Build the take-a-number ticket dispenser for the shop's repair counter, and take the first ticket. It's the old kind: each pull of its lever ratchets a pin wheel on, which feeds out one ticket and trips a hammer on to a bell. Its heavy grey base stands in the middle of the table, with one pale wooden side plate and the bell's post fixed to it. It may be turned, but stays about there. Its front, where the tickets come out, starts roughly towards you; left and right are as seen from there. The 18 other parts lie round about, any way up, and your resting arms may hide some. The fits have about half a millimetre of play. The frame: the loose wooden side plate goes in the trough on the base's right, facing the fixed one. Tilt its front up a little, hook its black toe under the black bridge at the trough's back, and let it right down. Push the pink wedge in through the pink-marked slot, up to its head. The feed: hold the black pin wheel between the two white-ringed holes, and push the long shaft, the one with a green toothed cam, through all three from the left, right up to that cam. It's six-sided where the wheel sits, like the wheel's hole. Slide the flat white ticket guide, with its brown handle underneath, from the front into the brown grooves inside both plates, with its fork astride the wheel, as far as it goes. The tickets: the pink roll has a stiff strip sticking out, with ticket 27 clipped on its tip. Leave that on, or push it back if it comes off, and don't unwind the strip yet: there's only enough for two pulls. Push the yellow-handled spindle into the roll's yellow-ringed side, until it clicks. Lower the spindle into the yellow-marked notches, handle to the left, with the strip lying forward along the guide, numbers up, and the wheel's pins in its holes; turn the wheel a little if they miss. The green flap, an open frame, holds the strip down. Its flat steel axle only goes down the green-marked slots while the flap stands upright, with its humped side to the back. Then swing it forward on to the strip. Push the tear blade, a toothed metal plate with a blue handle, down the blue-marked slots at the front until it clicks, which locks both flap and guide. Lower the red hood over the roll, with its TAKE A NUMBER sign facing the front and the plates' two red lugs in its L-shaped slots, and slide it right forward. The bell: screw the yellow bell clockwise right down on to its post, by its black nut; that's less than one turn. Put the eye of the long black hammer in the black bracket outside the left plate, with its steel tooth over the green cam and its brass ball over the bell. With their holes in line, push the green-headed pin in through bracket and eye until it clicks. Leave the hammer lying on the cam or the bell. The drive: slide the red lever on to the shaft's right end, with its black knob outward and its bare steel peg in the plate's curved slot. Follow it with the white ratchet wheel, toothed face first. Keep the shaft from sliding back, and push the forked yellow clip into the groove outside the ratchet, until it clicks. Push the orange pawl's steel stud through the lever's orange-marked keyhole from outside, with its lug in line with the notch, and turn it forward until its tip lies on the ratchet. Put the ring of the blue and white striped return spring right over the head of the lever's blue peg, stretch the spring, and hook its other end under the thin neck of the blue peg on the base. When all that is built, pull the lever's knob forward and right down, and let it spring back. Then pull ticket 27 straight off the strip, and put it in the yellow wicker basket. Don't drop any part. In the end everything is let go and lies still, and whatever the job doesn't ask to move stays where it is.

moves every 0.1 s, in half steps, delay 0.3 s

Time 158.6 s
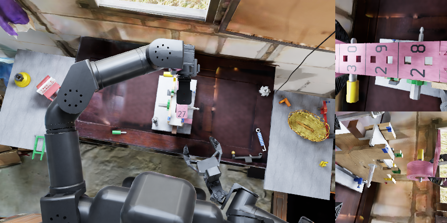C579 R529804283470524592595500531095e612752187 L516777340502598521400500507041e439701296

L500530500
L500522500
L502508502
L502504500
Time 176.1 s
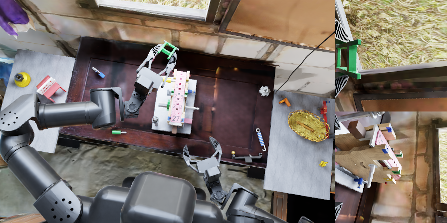C579 R529805283470524592595501531095e612752187 L506749351546514588588506453042e394729282

L530576428445474511490
L516572419452476516490e577532519
L504564418459478519490e575424540
L499554435470484514490
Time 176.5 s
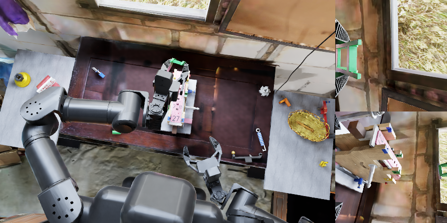C579 R529805283470524592595501531095e612752187 L513762342530546584595493470042e408732289

L486532462487488517490e557378529
L490534482494494511490e537440513
L497536495
L496532499
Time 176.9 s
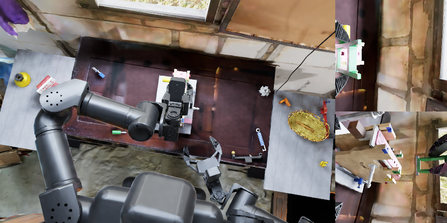C579 R529805283470524592595501531095e612752187 L514775327513569571599496485042e421723295

L499526496e517484503
L502514498e515478503
hold
hold
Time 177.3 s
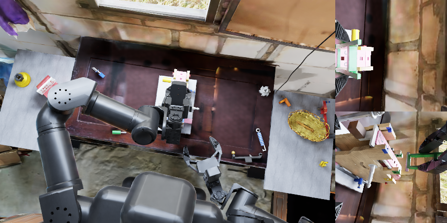C579 R529805283470524592595501531095e612752187 L513781325510571570599499487042e426717297

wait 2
L504506497
L505512497
L504512497500502502490e519480502
L500510498e521468502
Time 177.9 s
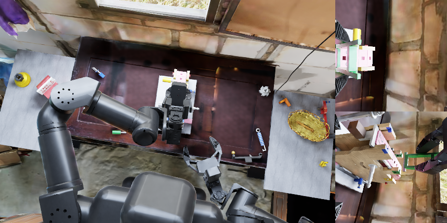C579 R529805283470524592595501531095e612752187 L513782325510571570599500487042e428714297

hold
L498504502
L500510500
L500510500e518478500
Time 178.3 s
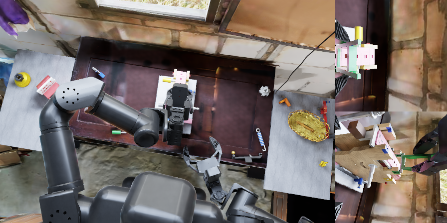C579 R529805283470524592595501531095e612752187 L513784324510571570599500486042e431712297

L500512500e522474500
L498510500
L498510500
L498506500
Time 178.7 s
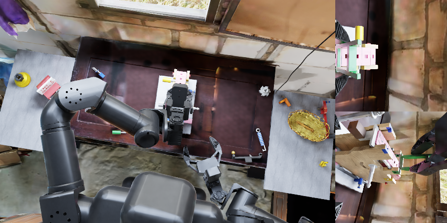C579 R529805283470524592595501531095e612752187 L514786324510571570599500486042e432710297

L498506500e508494500
L498506500e508494500
L498506500
L496506501
